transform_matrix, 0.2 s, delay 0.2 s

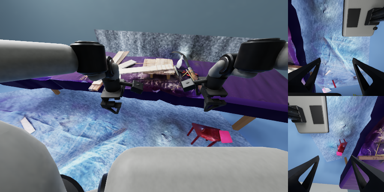R 356 -184 175, 1 -1 -100, 100 -1 1, 89. L 347 177 173, 0 -1 -100, -100 2 0, 90. Base. Camera 64 62 504, 70 1 -71, 0 -100 -1
right matrix: 0.009 1.000 0.009 0.356 1.000 -0.009 -0.014 -0.184 -0.014 0.009 -1.000 0.175; gripper: 0.089
left matrix: -0.016 -1.000 0.002 0.347 -1.000 0.016 -0.006 0.177 0.006 -0.002 -1.000 0.173; gripper: 0.090
base: 0.000 0.000 0.000

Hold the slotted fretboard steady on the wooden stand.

right matrix: 0.008 1.000 0.011 0.356 1.000 -0.008 -0.014 -0.184 -0.014 0.011 -1.000 0.175
left matrix: -0.018 -1.000 0.003 0.347 -1.000 0.017 -0.006 0.177 0.006 -0.003 -1.000 0.173; gripper: 0.089
base: 0.020 -0.004 0.000
